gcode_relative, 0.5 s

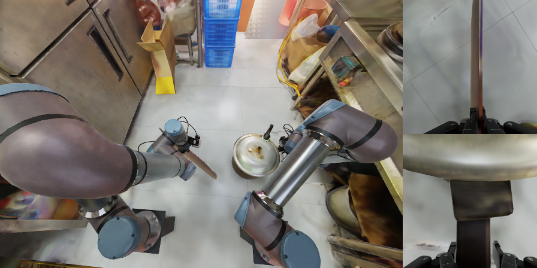R 557 -557 172, 1 -2 -100, 95 32 0, 50. L 421 139 395, 7 -7 -100, 82 -56 10, 6. Camera 91 1 1217, 48 6 -88, 7 -100 -3

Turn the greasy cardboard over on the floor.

T1 G91 G1 X0.0 Y0.0 Z0.0 A0.0 B0.0 C0.0 S11.3
T2 G91 G1 X31.4 Y11.8 Z-0.2 A2.1 B4.5 C49.6 S0.4
